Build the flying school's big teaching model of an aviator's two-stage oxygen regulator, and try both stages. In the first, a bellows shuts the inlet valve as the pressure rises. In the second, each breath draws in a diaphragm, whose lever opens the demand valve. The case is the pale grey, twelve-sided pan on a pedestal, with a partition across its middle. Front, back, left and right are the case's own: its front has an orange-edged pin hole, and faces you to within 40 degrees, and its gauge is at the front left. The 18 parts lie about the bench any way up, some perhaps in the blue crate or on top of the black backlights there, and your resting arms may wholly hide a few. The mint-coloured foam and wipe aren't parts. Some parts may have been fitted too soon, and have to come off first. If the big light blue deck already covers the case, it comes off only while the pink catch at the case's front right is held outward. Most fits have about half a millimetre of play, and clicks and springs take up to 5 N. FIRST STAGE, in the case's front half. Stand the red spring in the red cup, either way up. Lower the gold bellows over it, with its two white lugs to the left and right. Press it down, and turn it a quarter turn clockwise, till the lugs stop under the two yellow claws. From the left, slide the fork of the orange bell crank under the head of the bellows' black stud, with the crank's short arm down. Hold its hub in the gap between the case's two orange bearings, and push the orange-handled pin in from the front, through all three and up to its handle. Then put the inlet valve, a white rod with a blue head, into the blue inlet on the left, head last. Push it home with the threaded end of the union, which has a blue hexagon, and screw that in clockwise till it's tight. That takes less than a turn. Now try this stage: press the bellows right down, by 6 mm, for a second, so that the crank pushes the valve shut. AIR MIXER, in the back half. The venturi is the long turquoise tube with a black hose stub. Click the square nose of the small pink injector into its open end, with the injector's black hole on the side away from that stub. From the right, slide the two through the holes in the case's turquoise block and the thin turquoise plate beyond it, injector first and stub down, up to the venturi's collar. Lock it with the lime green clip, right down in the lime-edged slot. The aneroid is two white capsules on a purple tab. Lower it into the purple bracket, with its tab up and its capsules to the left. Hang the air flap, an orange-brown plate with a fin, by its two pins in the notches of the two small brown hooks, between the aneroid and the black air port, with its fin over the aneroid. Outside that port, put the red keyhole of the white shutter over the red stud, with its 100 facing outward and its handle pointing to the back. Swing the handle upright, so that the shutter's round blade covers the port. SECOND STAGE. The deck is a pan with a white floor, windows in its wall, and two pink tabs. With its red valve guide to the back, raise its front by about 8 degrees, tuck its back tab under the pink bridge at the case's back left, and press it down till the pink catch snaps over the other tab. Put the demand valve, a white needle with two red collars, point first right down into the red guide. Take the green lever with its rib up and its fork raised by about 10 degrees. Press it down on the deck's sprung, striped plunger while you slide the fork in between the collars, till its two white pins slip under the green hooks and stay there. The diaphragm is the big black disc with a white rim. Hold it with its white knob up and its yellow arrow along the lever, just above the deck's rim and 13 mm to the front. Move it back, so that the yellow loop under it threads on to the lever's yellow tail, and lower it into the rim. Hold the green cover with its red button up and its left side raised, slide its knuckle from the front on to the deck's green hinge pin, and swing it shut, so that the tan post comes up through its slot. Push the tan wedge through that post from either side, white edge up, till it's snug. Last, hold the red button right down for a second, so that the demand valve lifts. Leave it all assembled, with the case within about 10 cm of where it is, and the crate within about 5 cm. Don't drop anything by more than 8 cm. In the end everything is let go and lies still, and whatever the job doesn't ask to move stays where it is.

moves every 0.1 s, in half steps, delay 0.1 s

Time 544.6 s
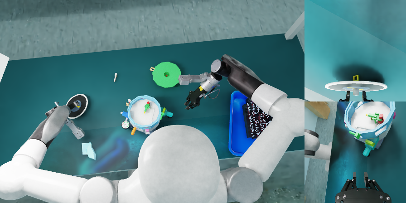C569 R537771346448577464485534593020e611690308 L383804363497585552415525454032e383702264

L502506502500500500468
L500502500500500500468
L500500500500500500480
L500500500500500500486
